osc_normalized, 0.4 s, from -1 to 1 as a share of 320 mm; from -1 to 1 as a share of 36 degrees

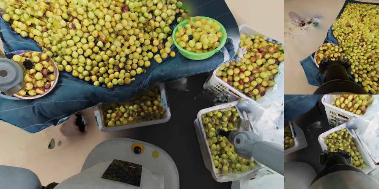R 320 -429 306, 21 0 -98, -1 -100 0, 34. L 371 526 594, 34 42 -84, 74 -67 -3, 40. Camera 175 -23 1357, 24 5 -97, 21 -98 0

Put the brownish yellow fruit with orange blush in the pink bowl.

[-0.001, 0.001, -0.001, 0.000, 0.000, 0.000, 0.33, 0.000, 0.000, 0.000, 0.000, 0.000, 0.000, 0.20]
